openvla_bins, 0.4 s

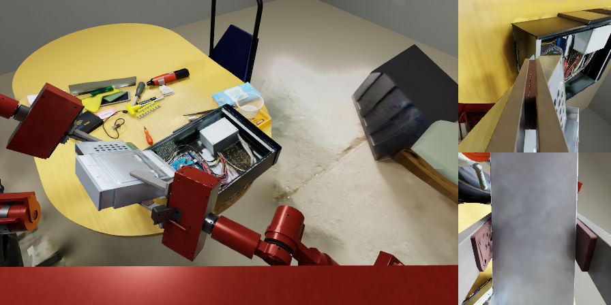R -191 68 450, -89 -35 29, 25 -91 -34, 46. L -347 -22 601, 58 36 73, 63 -77 -12, 0. Base. Head 0 53. Camera 655, 1 -60 -80

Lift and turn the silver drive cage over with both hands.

141 118 132 100 112 150 0 139 123 132 134 127 125 0 128 128 128 128 128
